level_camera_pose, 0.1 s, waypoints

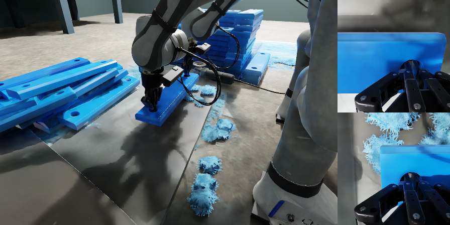R 101 404 1016, 0 100 1, -42 1 -91, 8. L -63 406 656, 0 100 1, -42 1 -91, 8. Camera 501, 0 54 84, 100 0 0
R525601504500600501458501409008 L484602414500600501458501409008

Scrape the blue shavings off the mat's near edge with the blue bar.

R520602526500600500463500407022 L478603437500600500463500407022
